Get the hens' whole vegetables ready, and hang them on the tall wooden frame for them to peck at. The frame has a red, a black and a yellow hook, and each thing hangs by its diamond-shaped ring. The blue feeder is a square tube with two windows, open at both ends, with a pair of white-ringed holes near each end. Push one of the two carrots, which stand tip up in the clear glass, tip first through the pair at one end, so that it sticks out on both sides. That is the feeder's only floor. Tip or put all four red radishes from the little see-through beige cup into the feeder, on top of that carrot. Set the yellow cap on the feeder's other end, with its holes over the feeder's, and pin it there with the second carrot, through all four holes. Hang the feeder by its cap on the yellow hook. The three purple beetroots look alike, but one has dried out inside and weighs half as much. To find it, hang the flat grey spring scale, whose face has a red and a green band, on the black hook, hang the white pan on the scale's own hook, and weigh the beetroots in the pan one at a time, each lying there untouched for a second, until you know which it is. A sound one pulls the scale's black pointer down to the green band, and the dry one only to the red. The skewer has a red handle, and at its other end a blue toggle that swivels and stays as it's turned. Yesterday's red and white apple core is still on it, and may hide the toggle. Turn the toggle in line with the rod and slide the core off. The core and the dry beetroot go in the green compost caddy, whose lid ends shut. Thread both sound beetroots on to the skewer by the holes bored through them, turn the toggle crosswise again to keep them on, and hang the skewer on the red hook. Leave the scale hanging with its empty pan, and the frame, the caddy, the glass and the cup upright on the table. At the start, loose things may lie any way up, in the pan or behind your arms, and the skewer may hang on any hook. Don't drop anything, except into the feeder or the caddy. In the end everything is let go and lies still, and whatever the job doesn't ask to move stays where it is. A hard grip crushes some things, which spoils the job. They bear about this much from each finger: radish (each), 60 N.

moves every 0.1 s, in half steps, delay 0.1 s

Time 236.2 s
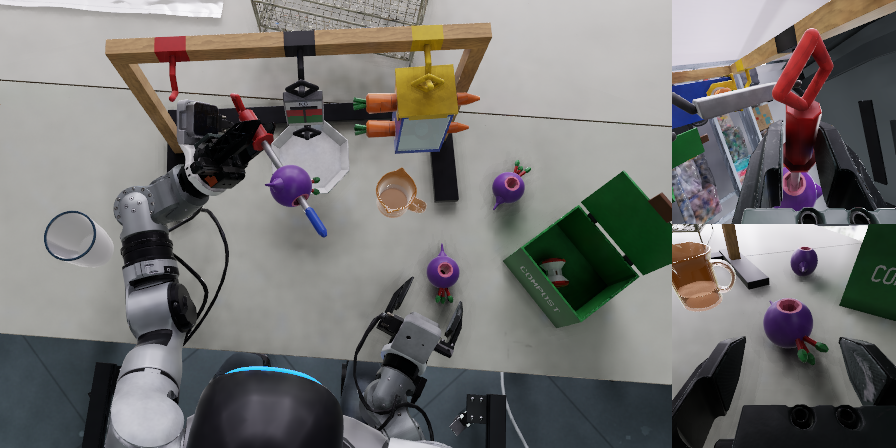C576 R535723284546526585588500453070e532702204 L479666325572438531441422479018e443691273

R491502491
R489502493
R489502493
R491500493
R495498494
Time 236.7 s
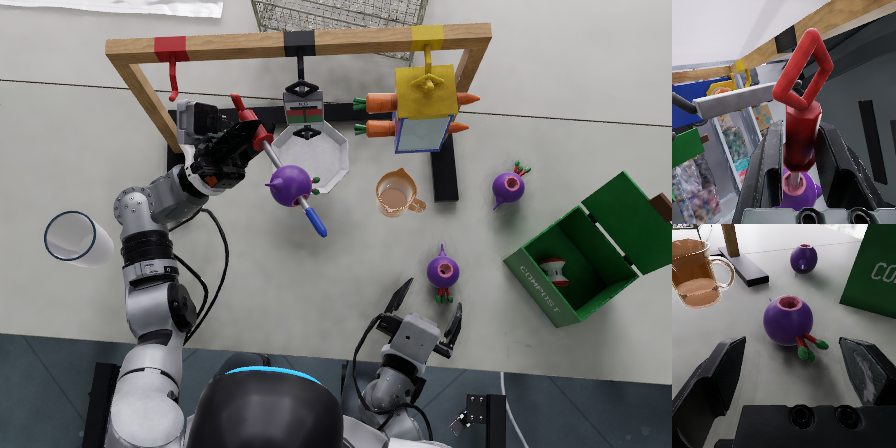C576 R534723284546527585588499452070e532702204 L479666325572438531441422479018e443691273

R498496498
hold
hold
hold
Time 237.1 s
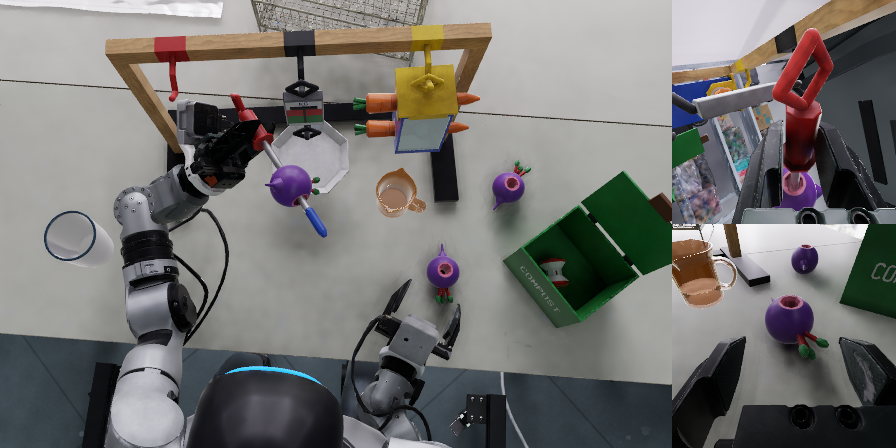C576 R534723283546526585588499453070e532702204 L479666325572438531441422479018e443691273

hold
R502502504
R503504508
R508508517
R513514525
R517518528
R517518528
